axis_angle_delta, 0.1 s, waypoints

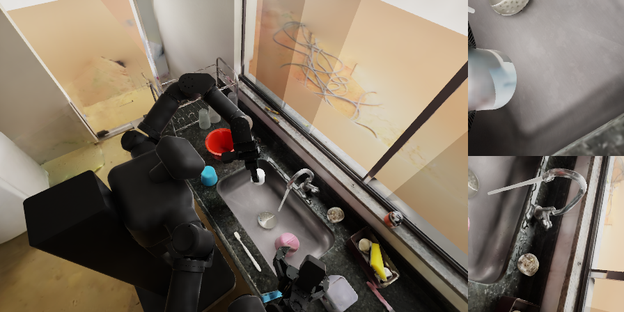R 270 -439 419, 73 32 -60, 38 -92 -3, 95. L 425 -23 179, 22 -15 -96, 57 82 1, 56. Camera -12 -460 1181, 33 49 -81, 83 -56 0

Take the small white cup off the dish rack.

left position: -0.2 0.0 -1.6; rotation: -0.62 0.78 0.09 0.5; gripper: 1.6
